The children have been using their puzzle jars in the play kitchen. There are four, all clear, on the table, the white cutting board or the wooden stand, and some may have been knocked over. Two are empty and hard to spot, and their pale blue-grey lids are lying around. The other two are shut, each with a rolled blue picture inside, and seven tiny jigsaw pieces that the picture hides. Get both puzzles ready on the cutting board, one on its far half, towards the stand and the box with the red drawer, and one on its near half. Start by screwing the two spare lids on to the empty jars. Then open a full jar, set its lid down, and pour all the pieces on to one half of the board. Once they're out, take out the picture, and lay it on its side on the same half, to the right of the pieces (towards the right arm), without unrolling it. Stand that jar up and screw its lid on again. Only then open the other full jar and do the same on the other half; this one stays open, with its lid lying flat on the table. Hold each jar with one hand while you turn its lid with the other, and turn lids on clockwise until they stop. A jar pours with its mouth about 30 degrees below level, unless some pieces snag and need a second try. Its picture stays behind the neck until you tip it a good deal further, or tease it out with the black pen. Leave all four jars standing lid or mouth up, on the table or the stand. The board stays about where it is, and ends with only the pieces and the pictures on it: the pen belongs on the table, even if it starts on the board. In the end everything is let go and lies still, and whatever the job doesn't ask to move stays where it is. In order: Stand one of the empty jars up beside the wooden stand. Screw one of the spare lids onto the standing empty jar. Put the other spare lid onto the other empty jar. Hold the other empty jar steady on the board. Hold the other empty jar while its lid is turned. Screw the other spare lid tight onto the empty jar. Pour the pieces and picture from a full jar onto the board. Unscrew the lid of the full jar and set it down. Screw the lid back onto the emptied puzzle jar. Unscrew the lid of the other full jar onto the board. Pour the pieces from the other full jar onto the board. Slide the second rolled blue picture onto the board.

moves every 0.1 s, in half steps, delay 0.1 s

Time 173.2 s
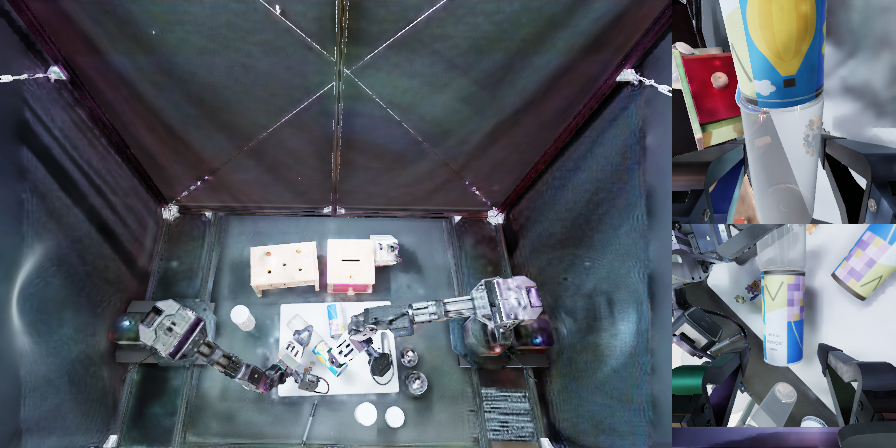C563 R510780288469591474568540561062 L488795308552552568536415539045

hold
hold
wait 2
R498522496
R494540491499500498500
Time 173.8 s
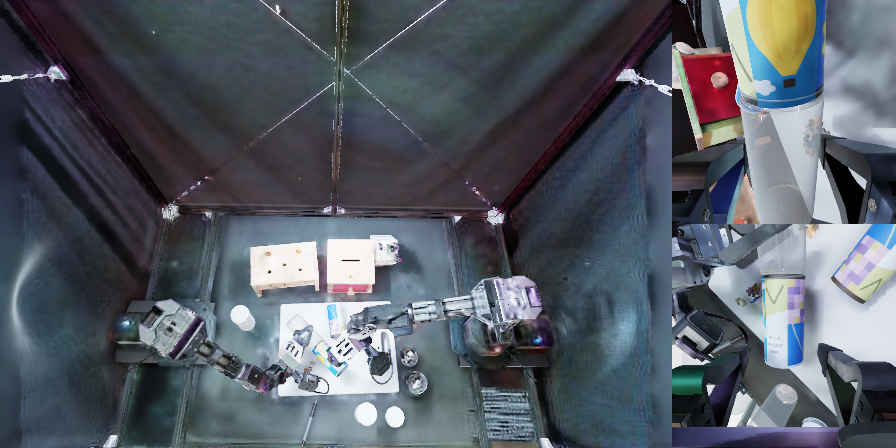C563 R509780288469591474568541560062 L488795308552552568536415539045

R492554486
R491560482
R492552480
R493540477
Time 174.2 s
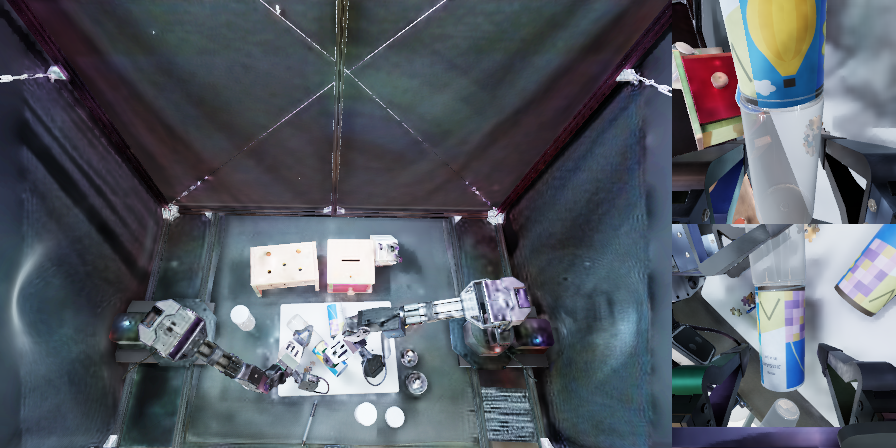C563 R506788287469591474570541559062 L488795308552552568536415539045

R496526480
R496518484
R499504487499498503500
R502496488
